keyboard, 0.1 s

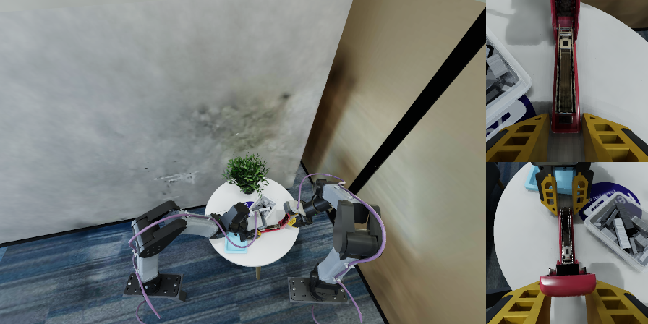R 182 807 348, -71 70 -9, -14 -1 99, 26. L 52 868 327, 73 68 12, 17 0 -99, 26. Camera 884, -1 77 64, 100 2 0

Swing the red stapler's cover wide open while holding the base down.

R> d1 f1 x2 L> x12
